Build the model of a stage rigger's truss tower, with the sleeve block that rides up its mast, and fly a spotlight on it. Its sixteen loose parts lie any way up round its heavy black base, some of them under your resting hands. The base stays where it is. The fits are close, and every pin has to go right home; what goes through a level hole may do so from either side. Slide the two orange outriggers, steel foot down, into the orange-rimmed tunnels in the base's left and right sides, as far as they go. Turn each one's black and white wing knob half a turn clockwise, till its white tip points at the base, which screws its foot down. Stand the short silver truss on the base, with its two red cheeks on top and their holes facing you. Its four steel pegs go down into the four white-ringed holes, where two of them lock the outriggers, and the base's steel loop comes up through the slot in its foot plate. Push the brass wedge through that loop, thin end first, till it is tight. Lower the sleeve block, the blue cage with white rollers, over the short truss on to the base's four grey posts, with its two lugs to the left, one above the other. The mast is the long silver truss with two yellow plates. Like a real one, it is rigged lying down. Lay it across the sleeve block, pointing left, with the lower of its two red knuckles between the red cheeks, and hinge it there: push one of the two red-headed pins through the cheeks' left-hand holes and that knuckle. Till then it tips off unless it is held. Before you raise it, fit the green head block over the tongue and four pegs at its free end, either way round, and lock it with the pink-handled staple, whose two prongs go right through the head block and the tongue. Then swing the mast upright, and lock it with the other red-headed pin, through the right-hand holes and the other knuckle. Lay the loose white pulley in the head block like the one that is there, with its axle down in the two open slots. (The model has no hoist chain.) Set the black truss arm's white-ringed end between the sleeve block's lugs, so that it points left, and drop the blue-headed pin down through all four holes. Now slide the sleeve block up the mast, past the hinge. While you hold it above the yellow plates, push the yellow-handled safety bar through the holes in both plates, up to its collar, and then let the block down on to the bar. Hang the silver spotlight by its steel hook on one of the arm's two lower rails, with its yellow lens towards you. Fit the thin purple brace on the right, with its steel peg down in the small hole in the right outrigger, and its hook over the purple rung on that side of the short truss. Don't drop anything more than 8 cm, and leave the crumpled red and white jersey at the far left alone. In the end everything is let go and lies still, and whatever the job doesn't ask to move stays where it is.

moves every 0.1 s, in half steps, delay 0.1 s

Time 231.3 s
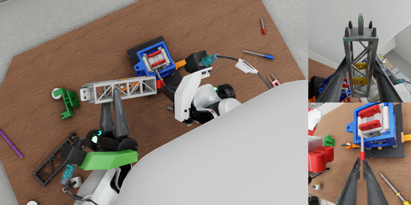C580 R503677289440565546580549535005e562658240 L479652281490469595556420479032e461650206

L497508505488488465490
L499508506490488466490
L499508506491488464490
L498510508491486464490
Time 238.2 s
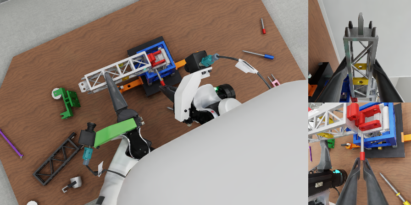C580 R503677289440565546580549535005e562658240 L475672291458499591506400502032e477654216

L502504501
hold
hold
hold
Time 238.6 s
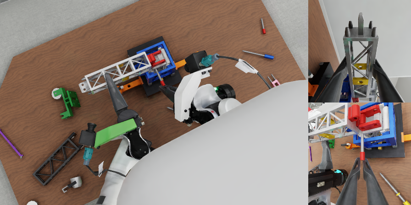C580 R503677289440565546580549535005e562658240 L475673291458499591506400502032e477654216

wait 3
R499502502501502503509 L500500500500500500509
R497502505503502504500 L500500500
R498504504 L501502503
L499500502
hold
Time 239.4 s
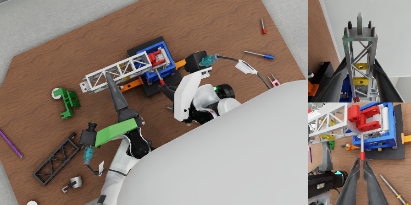C580 R502677290439564547580550535006e562658240 L475673291459499591506400502032e478654216

R498498504
R498498504
R498500504
R498500504
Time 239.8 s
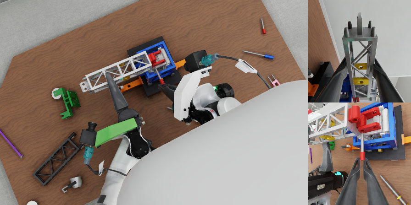C580 R502677290439564547579550535006e561658241 L475673291459499591506400502032e478654216

R498500504
R498500504
R497500505
R497498505
